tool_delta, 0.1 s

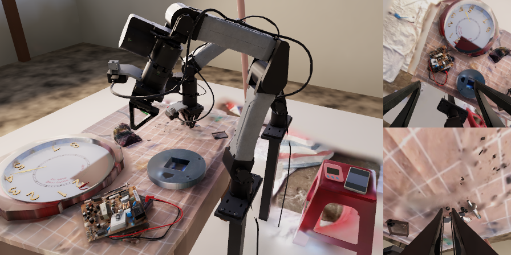R -9 624 1119, 1 100 0, -55 0 83, 16. L -131 348 677, -46 89 0, -2 -2 100, 98. Camera 644, 0 50 87, 100 1 0

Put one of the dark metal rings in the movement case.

R502502509499502501499 L500500500
